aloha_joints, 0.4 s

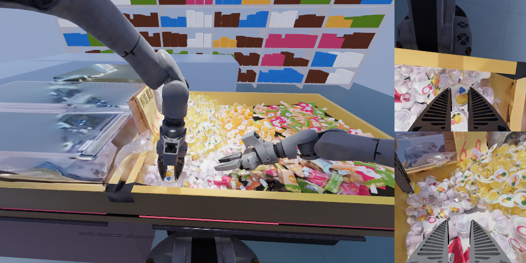R joints -7 -72 -87 -105 63 -13 30, 390 -75 106, 30 76 -57, 90 -43 -11, 49. L joints -61 11 151 -100 -17 -29 -45, 293 128 136, -2 14 -99, -6 99 14, 38. Base. Camera -119 26 610, 84 0 -55, 0 -100 0
[-1.071, 0.186, 2.638, -1.743, -0.290, -0.508, -0.785, 0.32, -0.130, -1.260, -1.527, -1.839, 1.102, -0.231, 0.522, 0.41, 0.000, 0.000, 0.000]

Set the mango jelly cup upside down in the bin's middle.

[-1.183, 0.312, 2.621, -1.942, -0.008, -0.447, -0.570, 0.29, -0.084, -1.264, -1.504, -1.761, 1.271, -0.340, 0.651, 0.42, 0.000, 0.000, 0.000]
